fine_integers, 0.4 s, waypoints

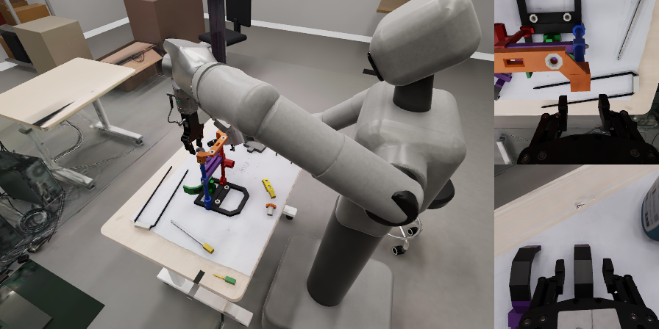R 660 -199 60, 68 -37 -63, -48 -88 -1, 40. L 524 102 306, -1 -1 -100, -4 100 -1, 33. Camera 95 614 844, 32 -65 -69, -90 -44 0
65958,-19852,6016,25809,-6666,12276,4048,52372,10183,30558,575,-31267,207,3250

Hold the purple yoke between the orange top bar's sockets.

68060,-20961,4157,25792,-6663,12262,4158,52371,10196,30536,573,-31276,207,3295
